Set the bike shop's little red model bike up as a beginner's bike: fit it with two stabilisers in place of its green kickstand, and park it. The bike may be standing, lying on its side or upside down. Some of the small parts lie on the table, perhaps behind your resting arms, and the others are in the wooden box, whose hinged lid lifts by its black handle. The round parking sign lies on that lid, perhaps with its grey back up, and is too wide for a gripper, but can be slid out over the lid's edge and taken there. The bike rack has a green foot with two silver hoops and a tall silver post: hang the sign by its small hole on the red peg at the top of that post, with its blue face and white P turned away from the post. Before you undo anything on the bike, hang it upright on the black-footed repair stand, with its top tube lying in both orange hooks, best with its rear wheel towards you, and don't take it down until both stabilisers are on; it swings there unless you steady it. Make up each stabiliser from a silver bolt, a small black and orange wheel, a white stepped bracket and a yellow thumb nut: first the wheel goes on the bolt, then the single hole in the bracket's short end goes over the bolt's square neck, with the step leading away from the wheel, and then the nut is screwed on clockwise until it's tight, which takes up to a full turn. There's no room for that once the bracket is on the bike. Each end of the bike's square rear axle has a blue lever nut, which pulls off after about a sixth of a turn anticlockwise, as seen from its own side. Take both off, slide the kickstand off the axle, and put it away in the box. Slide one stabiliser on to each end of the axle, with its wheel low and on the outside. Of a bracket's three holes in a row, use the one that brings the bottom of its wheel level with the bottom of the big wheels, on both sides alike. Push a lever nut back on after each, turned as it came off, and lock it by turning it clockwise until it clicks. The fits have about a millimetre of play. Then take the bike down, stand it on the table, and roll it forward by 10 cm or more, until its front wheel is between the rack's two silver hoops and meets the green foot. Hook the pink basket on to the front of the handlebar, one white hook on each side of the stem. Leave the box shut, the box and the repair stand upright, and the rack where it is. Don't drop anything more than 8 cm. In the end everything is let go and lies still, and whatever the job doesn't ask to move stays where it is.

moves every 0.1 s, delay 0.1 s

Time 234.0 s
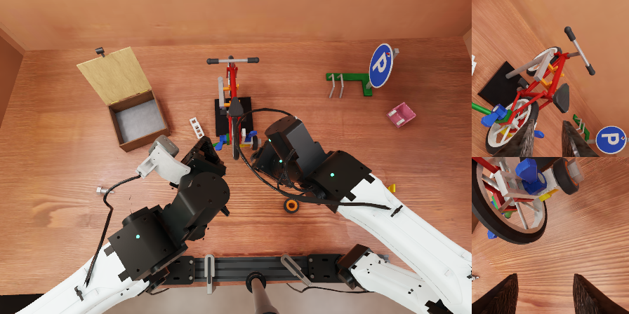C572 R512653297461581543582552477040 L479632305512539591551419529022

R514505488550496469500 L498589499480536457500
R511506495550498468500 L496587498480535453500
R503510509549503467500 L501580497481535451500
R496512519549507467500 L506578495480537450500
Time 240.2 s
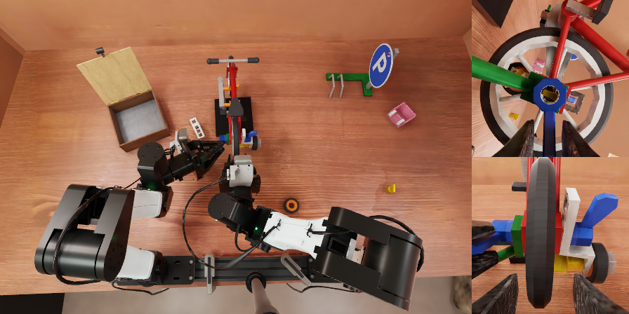C572 R500669310493525596600503506040 L490666316584518551499406535022

hold
hold
R500500500500500500469 L500500500500500500478
R500500500500500500469 L500500500500500500478
R500500500500500500486 L500500500500500500494
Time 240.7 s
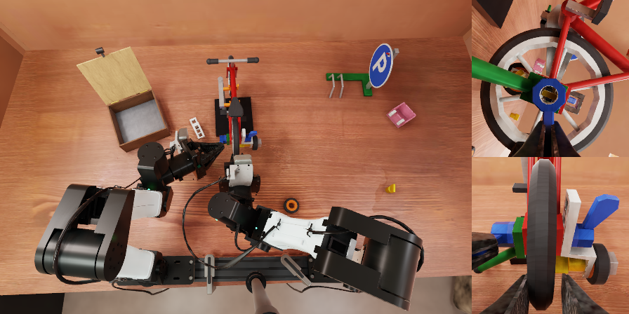C572 R500668310493526596600504507015 L490666316584518551499406535006

R501500500500500500495 L499500500500500500494
R501500500500500500495 L496495502495499499494
R501500500500500500495 L492490504489498498494
L494487503483499497494
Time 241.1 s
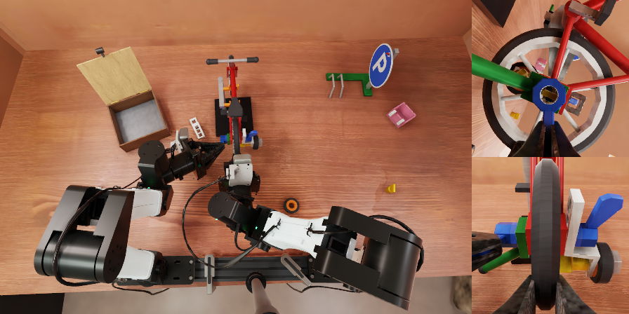C572 R500669310493526596600503507015 L490666316584521550500408539006

L494486504479498496494
L494486505477498496494
L494486506476498496494
L494489506475498496494
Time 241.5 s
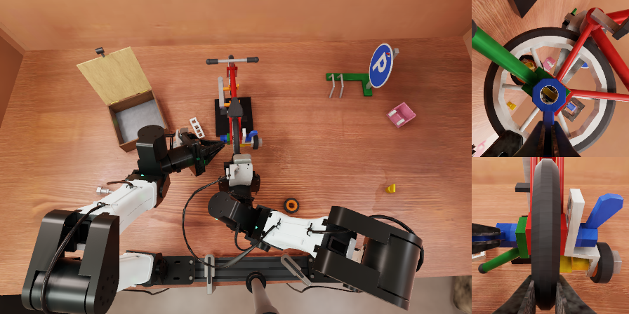C572 R500669310493526596600504507015 L490665316584533542499422563006

L494493507474497496494
L494494507474497496494
L494494508474497495494
L494495508473497495494
